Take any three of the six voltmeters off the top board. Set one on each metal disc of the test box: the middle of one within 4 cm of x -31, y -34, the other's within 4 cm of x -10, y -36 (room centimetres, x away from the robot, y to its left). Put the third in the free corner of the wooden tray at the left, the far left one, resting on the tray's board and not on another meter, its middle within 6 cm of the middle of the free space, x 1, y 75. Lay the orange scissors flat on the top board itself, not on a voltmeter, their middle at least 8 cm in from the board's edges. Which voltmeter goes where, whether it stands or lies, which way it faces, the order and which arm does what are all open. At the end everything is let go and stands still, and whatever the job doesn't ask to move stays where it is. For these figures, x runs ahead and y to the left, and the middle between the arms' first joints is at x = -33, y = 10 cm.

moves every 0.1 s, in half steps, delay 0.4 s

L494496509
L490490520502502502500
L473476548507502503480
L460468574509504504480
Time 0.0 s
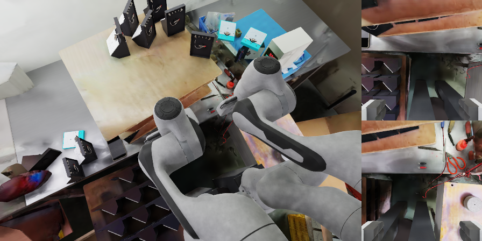C571 R554680326501600500589499546079e607595223 L490681294502600499588499548078e544594193

L441454610511506506493
L429448637513508505510
L417442658514510507500
L411440670514512507500
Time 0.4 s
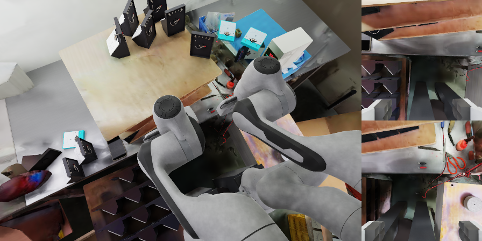C571 R554680326501600500589499546078e607595223 L487677298500600503588499548048e542593196

L408440675514512507500
L406440677515512505500
L406442677515510505500
L405442679515510505500
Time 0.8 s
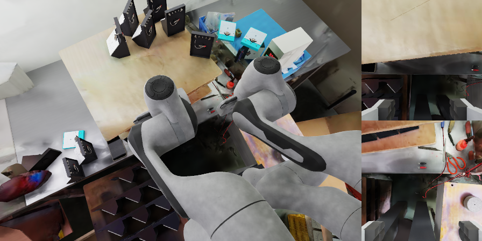C571 R554680326501600500589499546078e607595223 L479668314495599512589499545058e538590205

L405446681515510505500
L403448684515510505500
L402456688515510505500
L401462690515510505500
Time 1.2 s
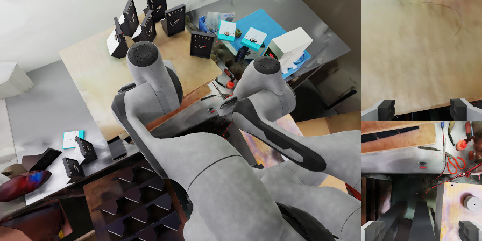C571 R554680326501600500589499546078e607595223 L467657336490597521591500541058e528588222

L401466690513510503500
L401470690513508503500
L409474672511508502500
L417478652508508500500
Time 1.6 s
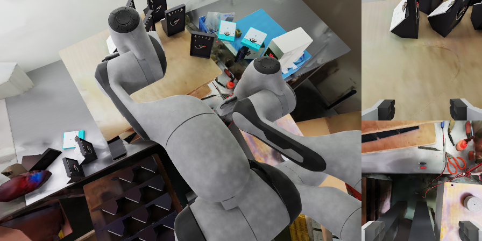C571 R554680326501600500589499546078e607595223 L454648360487595530592500538058e519591240

L435484618504506499500
L449486588504506499500
L467490558
L479494537
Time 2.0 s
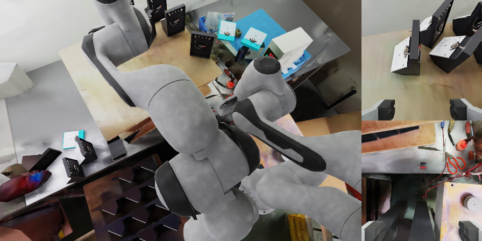C571 R554680326501600500589499546078e607595223 L443643383485592538593500536058e509600259

L488496521
L492498512
L495498507
L495500507
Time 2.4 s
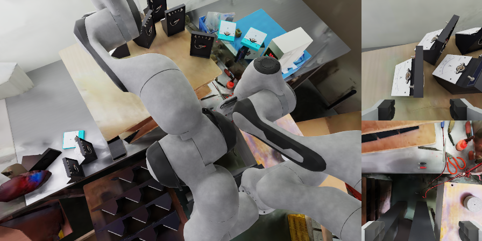C571 R554680326501600500589499546078e607595223 L436641395485591540594500535058e503610271

L495502505
L497502505
L499502504
hold
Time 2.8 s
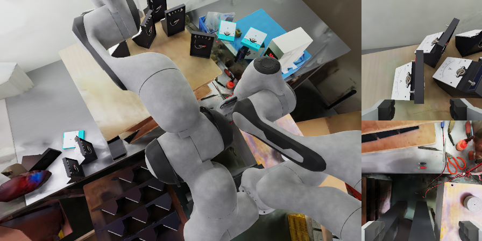C571 R554680326501600500589499546078e607595223 L435641396485591540594500534058e502612272

hold
hold
hold
hold
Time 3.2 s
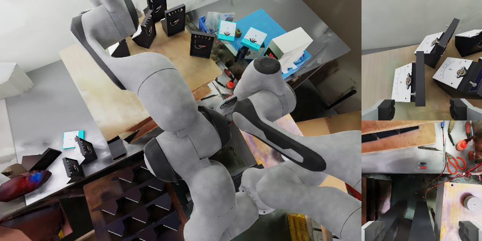C571 R554680326501600500589499546078e607595223 L435641397487591540594499533058e501613273

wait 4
L500508502
L497516505
L491536516
L485554526500498500500
L481566535
L478568541502496502500
L478558543505496503500
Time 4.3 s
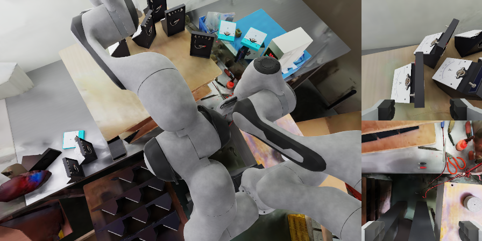C571 R554680326501600500589499546078e607595223 L435642397487591540595499533058e501614274

L482548541505496503500
L487530533505496503500
L489518527505496503500
L490506522507496503500
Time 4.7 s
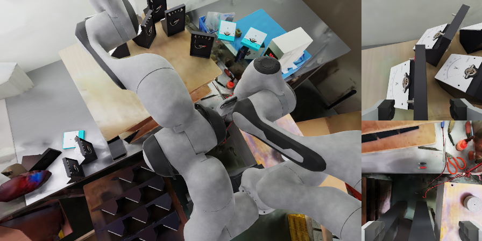C571 R554680326501600500589499546078e607595223 L433651400488592538594499533058e499617277

L493500518507496503500
L493498516507496503460
L495498513505496503460
L495500513505496503460
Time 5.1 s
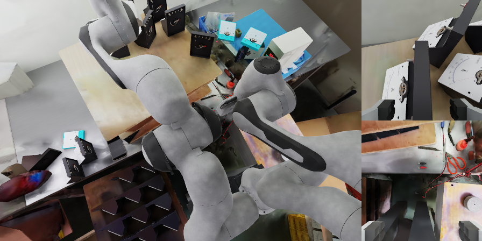C571 R554680326501600500589499546078e607595223 L432657402488592537594499533058e498621280

L495500513505496503479
L495500513505496503485
L496502511503498504485
L499502506502498502485
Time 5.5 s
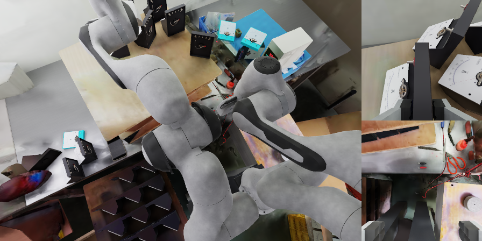C571 R554680326501600500589499546078e607595223 L432656403488592538594499533018e498622280

hold
hold
hold
hold
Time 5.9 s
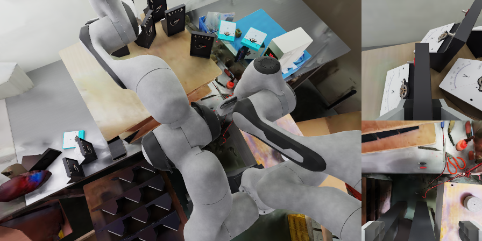C571 R554680326501600500589499546078e607595223 L431656404487591540594499534015e497622280

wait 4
L501498496
L501492496
L501480485
L501466477
L504452450
L506436423
L510434380498496500490
L512438344498494500490
L520452310498490498490
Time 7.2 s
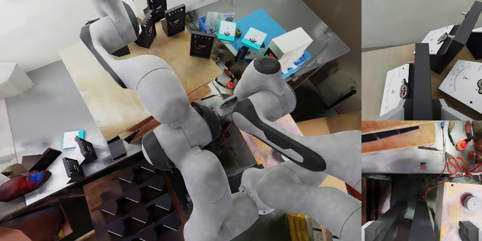C571 R554680326501600500589499546078e607595223 L431656405486590540594499535015e498622280

L527466286496490499490
L532480271496488499490
L537488264498488498490
L532494262498486498490
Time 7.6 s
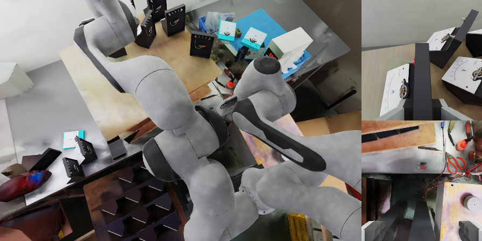C571 R554680326501600500589499546078e607595223 L430648394484590540593500538015e501612271

L526500264500486500490
L509504269500486500490
L498508276500484500490
L483510283500484502490
